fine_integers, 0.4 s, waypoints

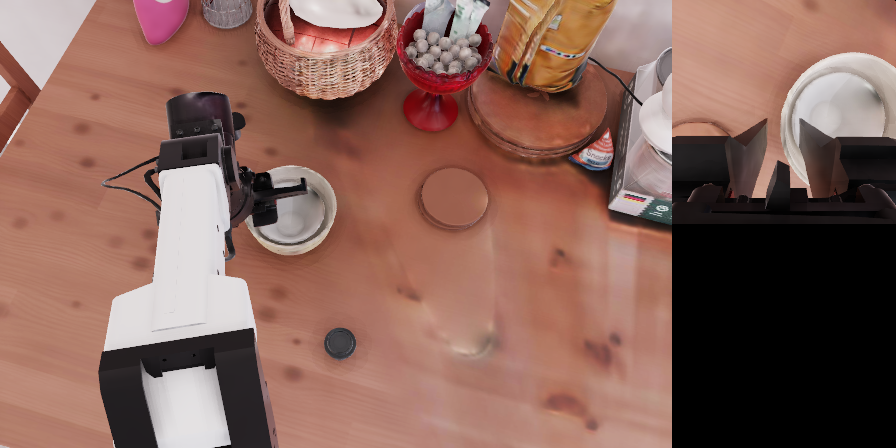R 477 178 62, 35 -1 -94, 35 -93 14, 25. Camera 139 -14 766, 44 10 -89, 23 -97 0
47670,17805,6166,29652,5784,5282,2459

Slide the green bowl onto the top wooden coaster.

47749,17814,5875,29637,5889,5289,0
